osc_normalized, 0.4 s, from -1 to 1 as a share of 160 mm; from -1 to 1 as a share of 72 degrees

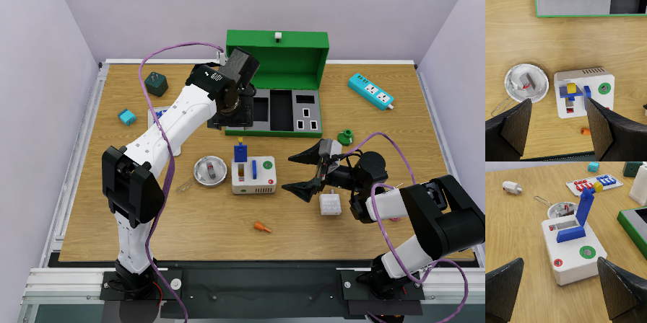R 259 -73 134, 25 97 1, 97 -25 0, 82. L 366 76 195, 48 -7 -88, -3 -100 6, 60. Camera -172 50 947, 49 0 -87, 0 -100 0

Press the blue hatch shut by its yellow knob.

[0.000, 0.000, 0.000, 0.000, 0.000, 0.000, -1.00, 0.011, -0.113, -0.018, 0.000, -0.001, -0.001, -0.44]
